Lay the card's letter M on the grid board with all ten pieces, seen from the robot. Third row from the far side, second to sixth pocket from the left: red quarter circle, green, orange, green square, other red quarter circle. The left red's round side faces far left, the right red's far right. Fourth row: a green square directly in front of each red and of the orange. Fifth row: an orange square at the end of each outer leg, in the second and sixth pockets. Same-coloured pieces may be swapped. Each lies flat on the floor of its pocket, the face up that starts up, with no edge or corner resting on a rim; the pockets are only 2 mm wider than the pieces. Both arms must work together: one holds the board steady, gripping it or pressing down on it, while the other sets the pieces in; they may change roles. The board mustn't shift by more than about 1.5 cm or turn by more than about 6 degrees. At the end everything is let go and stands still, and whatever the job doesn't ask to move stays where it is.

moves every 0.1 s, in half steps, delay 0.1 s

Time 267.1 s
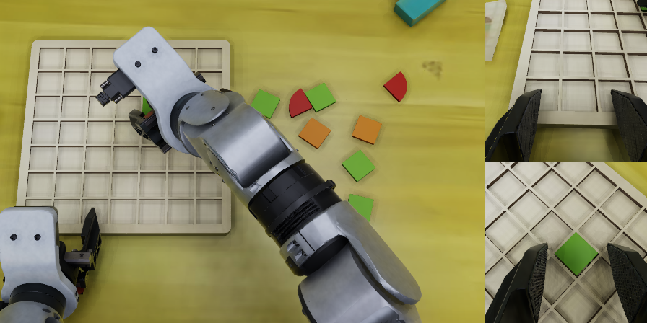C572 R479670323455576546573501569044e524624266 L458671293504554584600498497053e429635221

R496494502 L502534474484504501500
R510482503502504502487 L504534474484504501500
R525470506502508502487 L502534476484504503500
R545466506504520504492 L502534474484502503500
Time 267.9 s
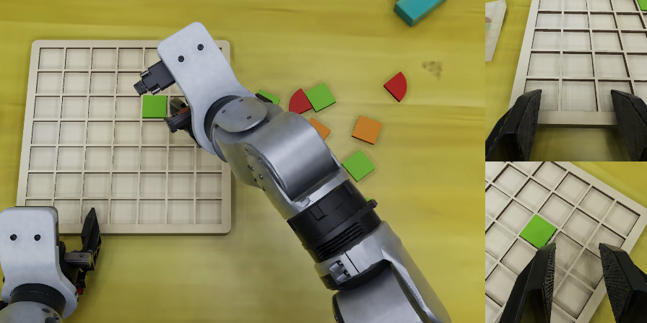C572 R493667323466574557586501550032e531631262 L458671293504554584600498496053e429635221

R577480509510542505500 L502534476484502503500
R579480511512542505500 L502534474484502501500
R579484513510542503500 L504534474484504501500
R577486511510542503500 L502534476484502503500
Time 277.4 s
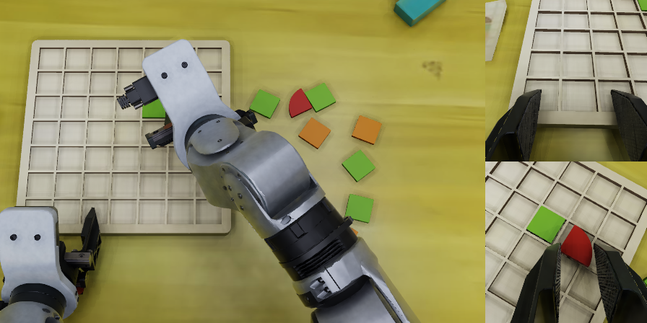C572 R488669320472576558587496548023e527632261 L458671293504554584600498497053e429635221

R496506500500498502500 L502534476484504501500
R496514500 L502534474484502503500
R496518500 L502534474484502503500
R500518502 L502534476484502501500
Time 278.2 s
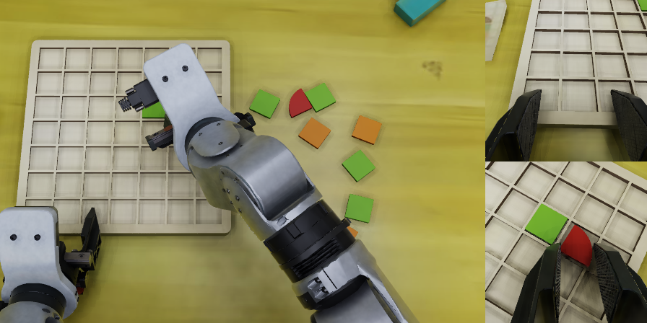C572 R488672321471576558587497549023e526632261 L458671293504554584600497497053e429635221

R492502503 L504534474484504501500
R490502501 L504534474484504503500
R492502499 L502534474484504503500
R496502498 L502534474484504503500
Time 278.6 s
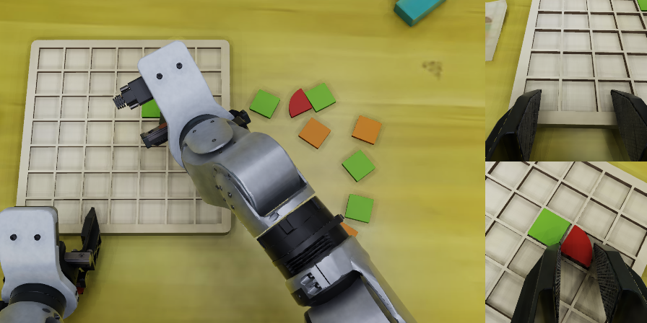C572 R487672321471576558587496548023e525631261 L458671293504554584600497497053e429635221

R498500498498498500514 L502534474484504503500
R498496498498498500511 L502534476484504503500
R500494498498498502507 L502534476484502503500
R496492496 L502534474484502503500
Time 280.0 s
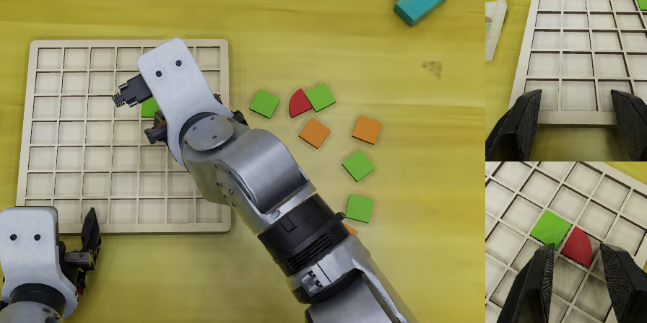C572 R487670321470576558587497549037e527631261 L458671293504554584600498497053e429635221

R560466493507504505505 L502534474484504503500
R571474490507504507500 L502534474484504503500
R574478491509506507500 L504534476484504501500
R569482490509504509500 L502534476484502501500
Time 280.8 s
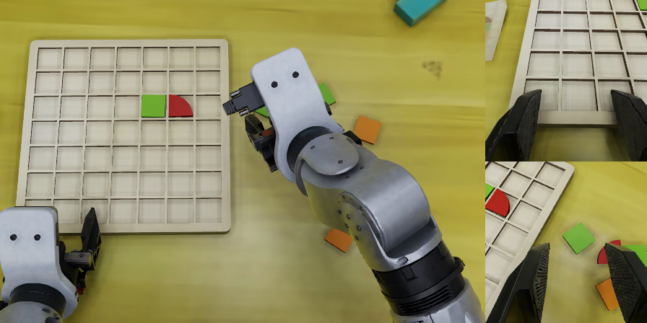C572 R513665318470569566590498543041e546637252 L458671293504554584600498497053e429635221

R562496496509506509500 L504534474484504503500
R578502497509508507500 L502534476484504503500
R568500498511506509500 L502534476484504503500
R560500499511506507500 L502534474484504501500
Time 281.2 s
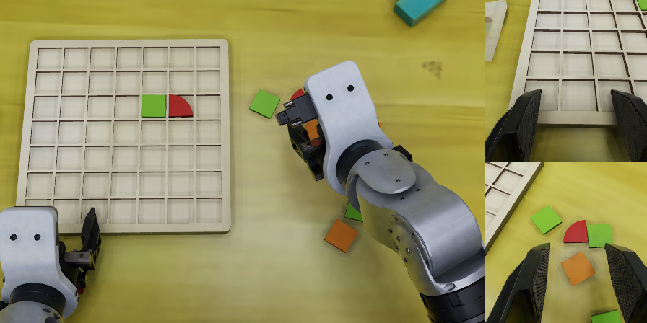C572 R523666317469565569591501541041e553637247 L458671293504554584600498497053e429635221

R556500501509506505500 L504534474484504501500
R538498503506504503500 L504534476484502501500
R536502503506504501500 L502534476484502503500
R536510501504506502500 L502534476484502503500
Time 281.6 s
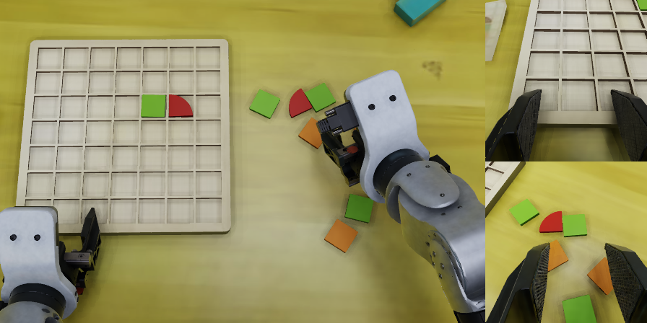C572 R529666316467562571591502540041e558637242 L458671293504554584600497497053e429635221

R538512501502506500500 L504534476484504503500
R534510501502506500500 L504534476484504503500
R532508501 L502534476484504503500
R528512499 L504534474484504501500
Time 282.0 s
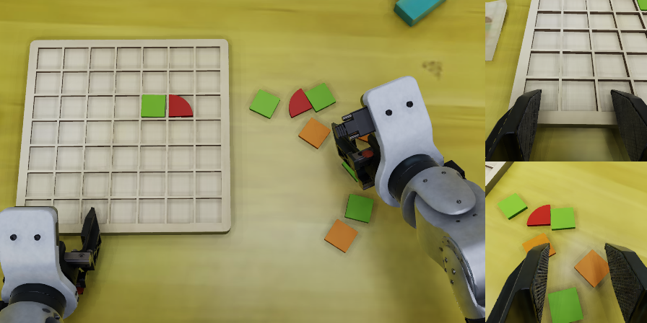C572 R533667316467561573592503539041e559636241 L458671293504554584600498497053e429635221

R526514500 L504532476484504501500
R526518500 L504534476484504501500
R522514500 L502534474484502503500
R518510500 L502534474484502503500
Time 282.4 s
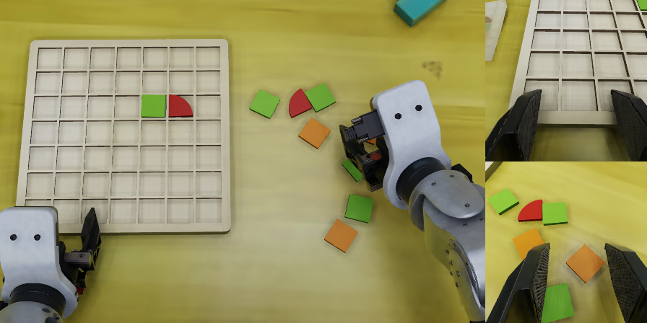C572 R535669316468560573592503539041e559637240 L458671293504554584600498497053e429635221

R514506499 L502534476484502501500
R514506499 L504534476484504501500
R514506499 L502534474484502503500
R514506499 L504534474484502503500
R514506499 L504534476484502503500
R514506499 L504534476484504501500
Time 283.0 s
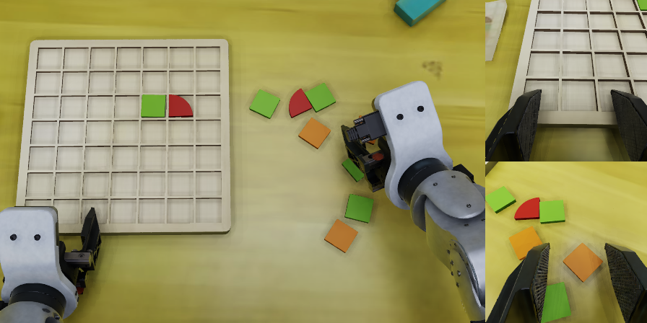C572 R535669316468560573592503539041e559637240 L458671293504554584600498497053e429635221

R514504499 L504534474484504501500
R514504499 L502534474484504503500
R514506499 L502534476484504503500
R514504499 L502534474484504501500
R514504499 L502534474484504501500
R514504499 L504532476486504501500
R512504499 L502534474484502503500
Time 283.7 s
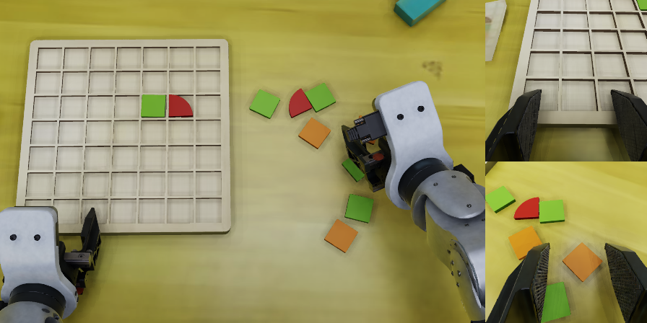C572 R535669316468560573592503539041e559636240 L458671293504554584600498497053e429635221

R512504499 L502534476484502503500
R512504499 L502534476484502503500
R510504499 L502534476484502503500
R510504499 L504534476484504503500
R510504499 L504534474484504501500
R510504499 L504534474484504501500
R510504499 L504534476484502503500
R510502499 L502534476484502503500
R510502499 L502534474484502503500
R510502499 L504534474484504503500
R510502499 L504534474484504503500
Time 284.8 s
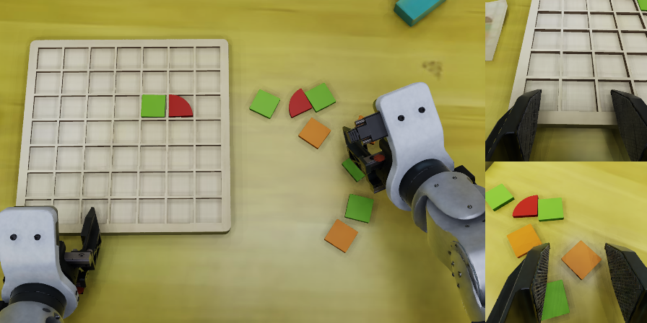C572 R535669316468560573592502538041e560637239 L458671293504554584600498497053e429635221

R512518499 L502534474484504503500
R514532501 L502534474484504503500
R510536499 L502534474484504503500
R504530496 L502534474484504503500
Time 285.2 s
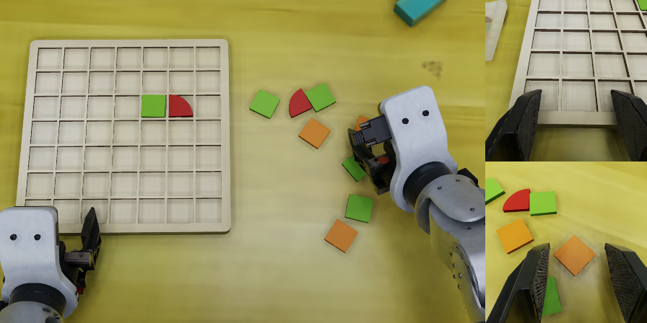C572 R537673316469561573593502537041e559637239 L458671293504554584600498497053e429635221

R502518496 L502534474484504503500
R502510496 L502534474484504503500
R500508496500502500485 L502534474484502501500
R500508496498502500485 L502534474484502501500
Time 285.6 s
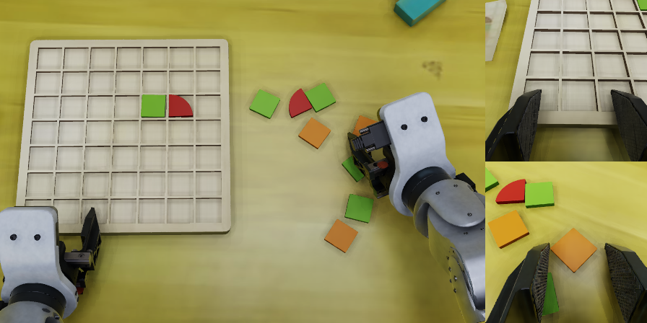C572 R537674316469560574593502538035e559637239 L458671293504554584600498497053e429635221

R502508496498502500491 L502534474484502503500
R502508496498502500493 L502534476484502503500
R502508496498502500493 L502534474484502501500
R502508496498502500493 L504534474484504501500
R502500496 L502534476484504503500
R501492494 L502534474484502503500
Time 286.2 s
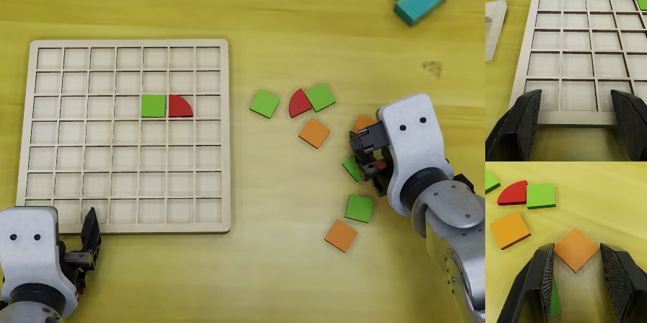C572 R537674316469559574593502537033e559637238 L458671293504554584600498497053e429635221

R502480496 L502534474484502501500
R502470498 L504534474484504501500
R490462499498498498490 L502534474484502503500
R474456496498494498490 L502534474484502503500
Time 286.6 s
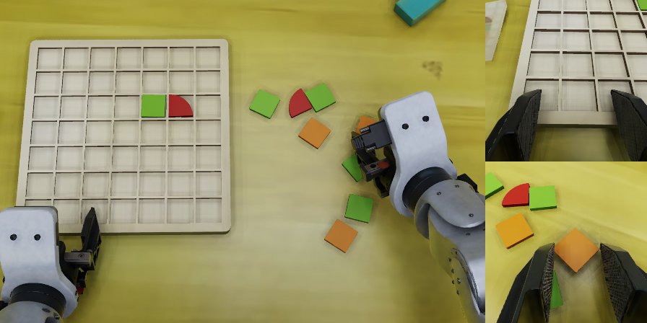C572 R537671315470561573593502537033e559637239 L458671293504554584600498497053e429635221

R447460493494488497504 L502534474484502503500
R431470488492484497500 L504534474484504501500
R439482487490484497490 L504534474484504501500
R434492482490482497490 L502534476484502503500
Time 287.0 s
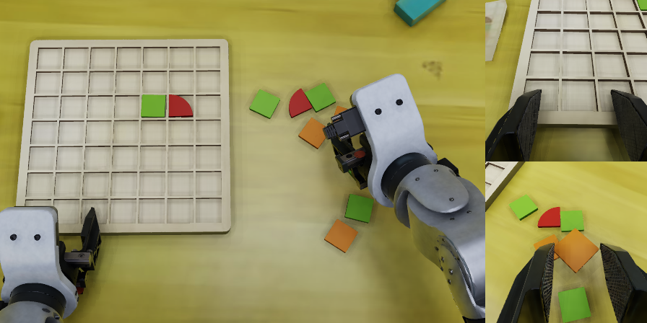C572 R527664314465564569590501544033e558636243 L458671293504554584600498497053e429635221

R428496482490482495504 L502534474484502503500
R422494483490482495500 L502534474484502503500
R422498481489482493490 L504534474484504501500
R422504481487480491490 L504534474484504501500
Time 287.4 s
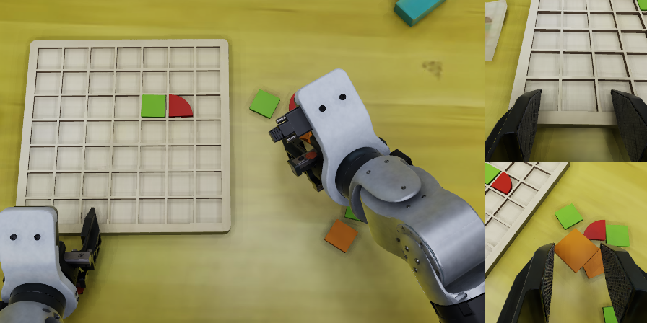C572 R515663312461568562585501553033e553636249 L458671293504554584600498497053e429635221

R426506481489482493504 L502534476484504503500
R428510482489482493500 L502534474484502503500
R430514482489482493490 L502534474484502503500
R445510487491486493490 L502534474484504503500
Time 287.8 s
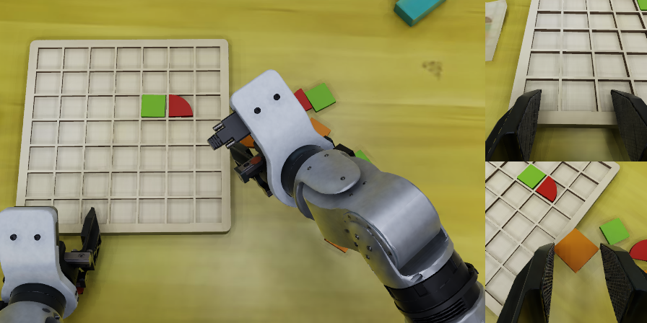C572 R501663310456572553578501562033e546636254 L458671293504554584600498497053e429635221

R453514488491488493504 L504534474484504501500
R459514490493490493500 L502534476484504501500
R459514492495490494490 L502534474484502503500
R475510494498494496490 L502534474484502503500
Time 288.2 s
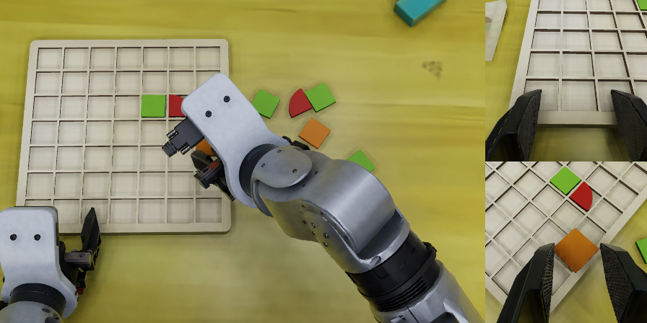C572 R494665308455576547574501567033e541635257 L458671293504554584600498497053e429635221

R478510496498496498504 L504534476484502501500
R478506498500496498500e495492510 L504534476484504501500
R476508498500496498490e495490510 L502534474484502503500
R478508496 L504534474484504501500
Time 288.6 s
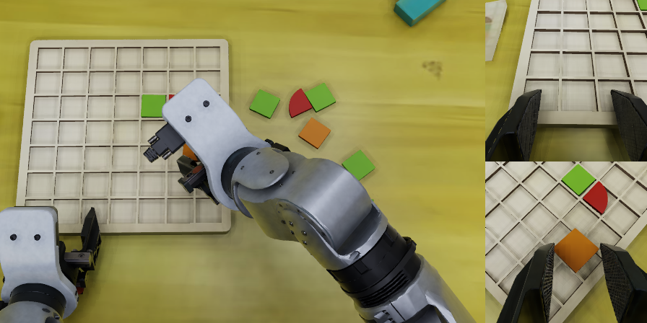C572 R491666308456577546573500569033e539634258 L458671293504554584600498497053e429635221

R482508498498498500504 L502534476484504503500
R484506497 L502534476484502503500
R484508497500498502490 L502534474484502503500
R488510499 L504534474484504501500
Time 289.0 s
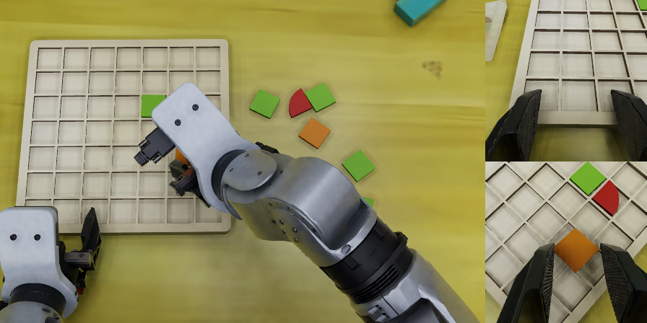C572 R489668307457578545572500569033e538634259 L458671293504554584600498497053e429635221

R492506501500498502504 L504534476484504501500
R494502501 L502534474484504503500
R494498499500498500490 L502534474484502503500
R494498501 L504532476486502501500
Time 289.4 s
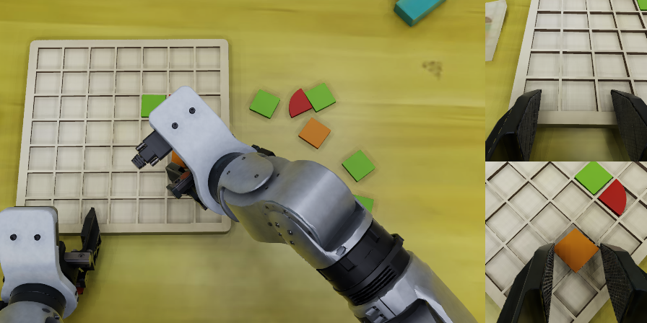C572 R489669307456578545572501569033e538634259 L458671293504554584600498497053e429635221

R496498500502500500504 L502534474484502503500
R496498502 L502534474484504503500
R494498501502498500490 L502534474484504503500
R494496501 L502534476484504503500
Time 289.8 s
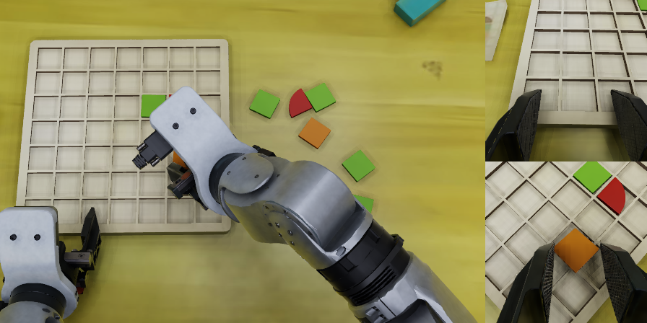C572 R489670307456578545572501569033e538634259 L458671293504554584600498497053e429635221

R494496501500498500504 L502534474484502503500
R494496501 L502534474484502503500
R494496501500500502490 L502534476484502503500
R494496501 L504534476484504501500
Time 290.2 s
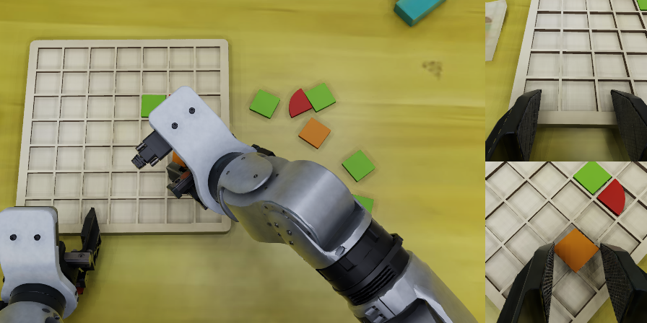C572 R489669307456578545572500569033e538634259 L458671293504554584600498497053e429635221

R494496501500500502504 L504534474484504501500
R494498501 L504534474484504503500
R494498501500498500490 L502534474484504503500
R494498501 L502534474484502503500
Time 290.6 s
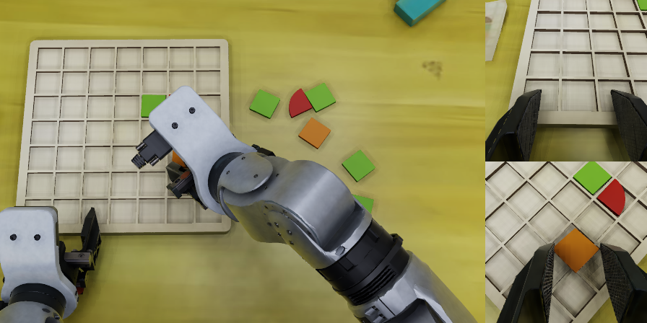C572 R489669307456578545572501569033e538634259 L458671293504554584600498497053e429635221

R494496501502498500504 L502534476484502503500
R494496501 L502534476484502503500
R494496501502500502490 L504534474484504501500
R494496501 L504534474484504501500
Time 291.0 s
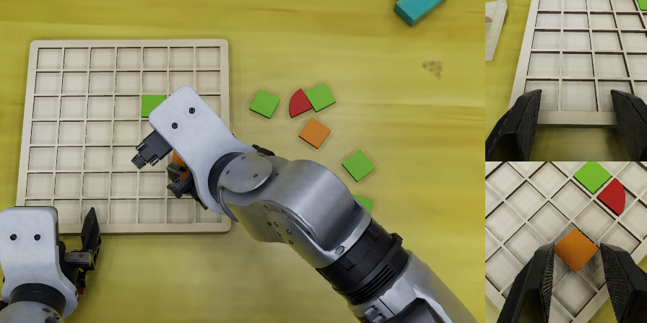C572 R489670307457578545572500569033e538634259 L458671293504554584600498497053e429635221

R494496501502498502504 L504534476484504503500
R494494501 L502534474484502503500
R492494501500498502490 L502534474484502503500
R492494501 L502534476484504503500
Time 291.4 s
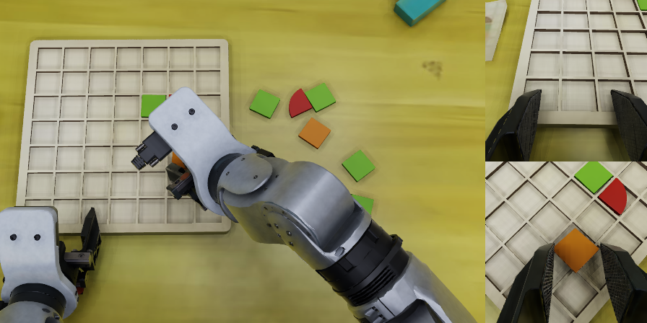C572 R489670307456578545572501569033e538634259 L458671293504554584600498497053e429635221

R494496501500500500504 L504534476484504501500
R496498502 L502534474484504503500
R496496502502500500490 L504534474484504503500
R496496502 L504534474484504503500
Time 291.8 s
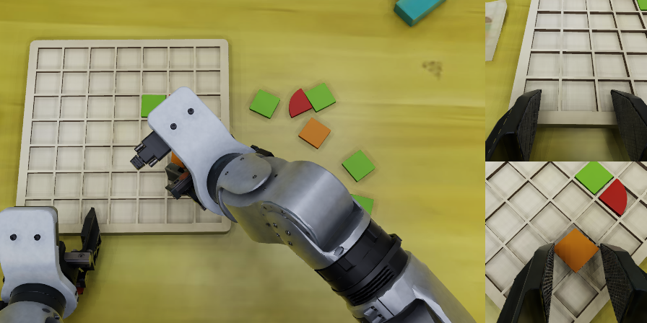C572 R489670307456578545572501569033e538634259 L458671293504554584600498497053e429635221

R496496500502498502504 L502534476484502503500
R494496501 L502534476484502501500
R492502501498498504490 L502534474484502503500
R494512503497498506490 L504534474484504503500
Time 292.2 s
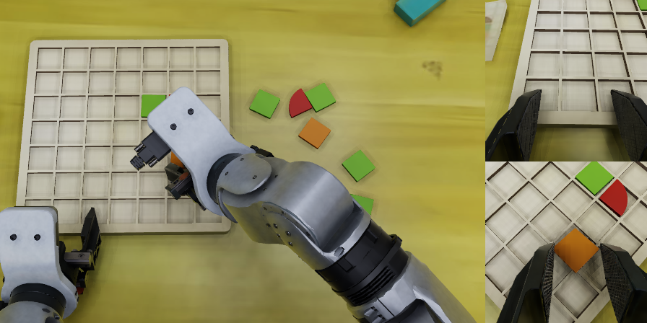C572 R488670307456578545572501569033e538634258 L458671293504554584600498497053e429635221

R496514502499498506504 L502534474484504503500
R498514504 L502534474484504503500
R496508502500500500490 L502534474484502503500
R496504504 L502534474484502501500
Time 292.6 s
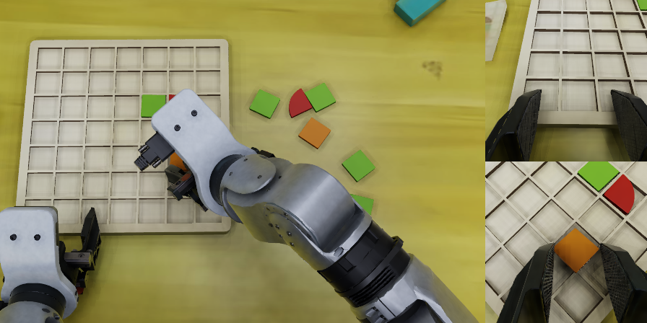C572 R488672307453577544572504570033e539634258 L458671293504554584600498497053e429635221

R496502504500500498504 L502534476484502501500
R495502507 L502534476484502503500
R490502503500500498490 L502534474484502503500
R488502499 L504534474484504501500
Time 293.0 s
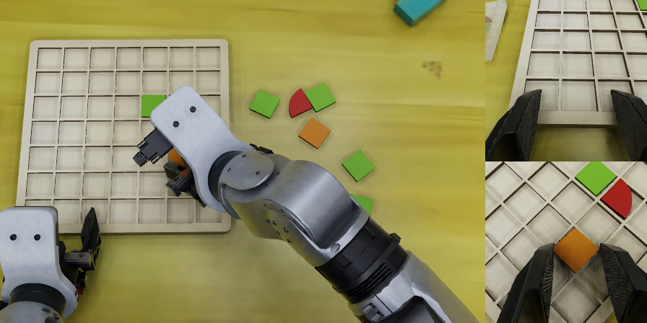C572 R487672308453577544572504570033e538634259 L458671293504554584600498497053e429635221

R490502497500500500504 L504534476484504501500
R496502498 L504534476484504503500
R496500498500498500514 L502534474484502503500
R496498498500498500512 L504534474484502501500
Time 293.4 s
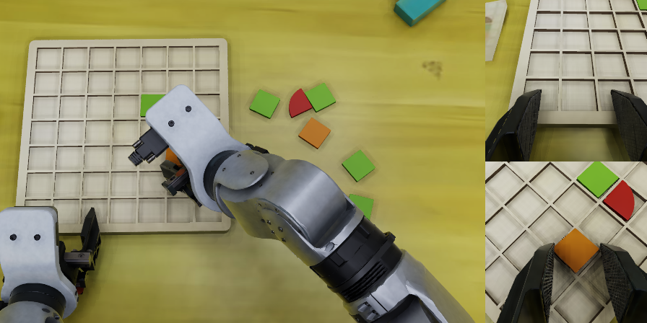C572 R487672308454577544572503569037e537634259 L458671293504554584600498497053e429635221

R498494500500498500508 L504534474484502501500
R500492502 L502534476484504501500
R498492502 L502534474484504503500
R498492502 L504534474484504503500
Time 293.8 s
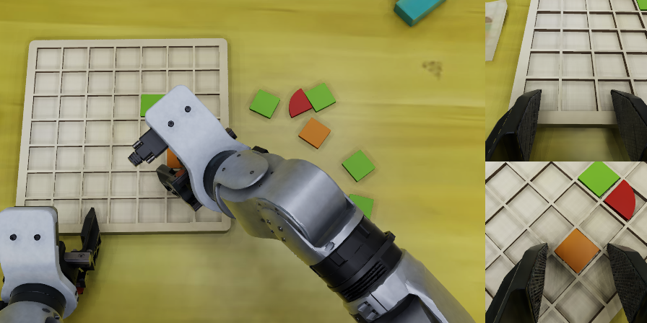C572 R487672308454577544572503570044e537634259 L458671293504554584600498497053e429635221

R494494503 L504534476484502501500
R496494502 L502534476484502501500
R496494502 L502534474484502501500
R496494500 L504534474484504501500
R496494502 L504534476484504503500
R496494502 L502534474484502503500
R496496502 L504534474484502503500
R496496502 L504534476484504501500
R496496502 L504534474484504501500
R496496502 L502534474484504503500
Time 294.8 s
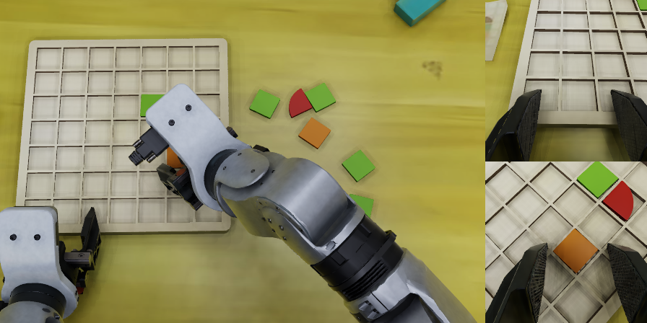C572 R487671308454577544572503570044e537633259 L458671293504554584600498497053e429635221

R496494502 L504534476484504503500
R496496500 L502534476484504503500
R496498500 L502534474484504503500
R496498500 L504534474484504501500
L504534474484502501500
L504534476484502501500
L502534476484502503500
R510486499500506502500 L502534474484504503500
R522472498502510502500 L504534474484504503500
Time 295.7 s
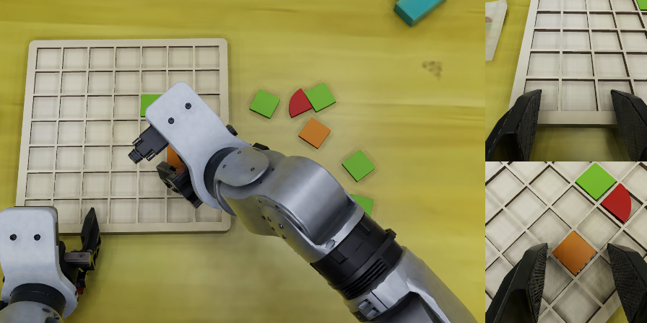C572 R487671309454577544572503569044e538634259 L458671293504554584600498497053e429635221

R538466497504522504500 L504534474484504501500
R556472497506532503500 L502534474484502501500
R568478496509538505500 L502534476484502503500
R572478498510540505500 L502534476484502503500
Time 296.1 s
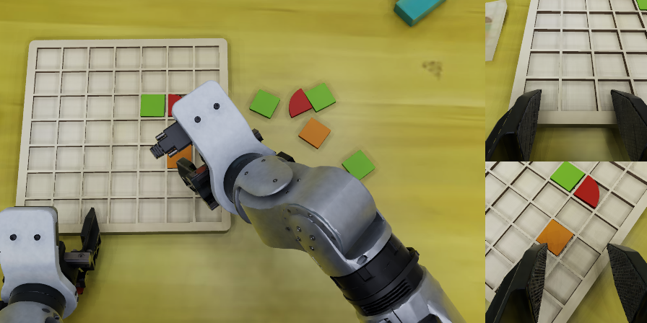C572 R496667308461575554583503556044e540637254 L458671293504554584600498497053e429635221

R572480500512542505500 L502534474484502503500
R574484499512542505500 L504534474484504501500
R574488497512542503500 L504534476484504501500
R574490497512542503500 L504534474484504503500
